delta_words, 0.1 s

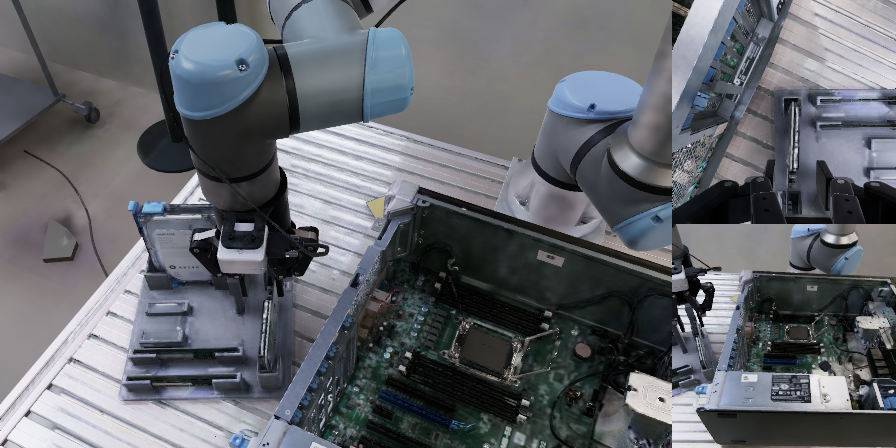R -86 582 404, 0 100 0, -100 0 0, 38. Camera 725, 0 76 65, 100 0 0

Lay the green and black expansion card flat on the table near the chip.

R left 1 down 52 away 1 tipaway 0 open 1
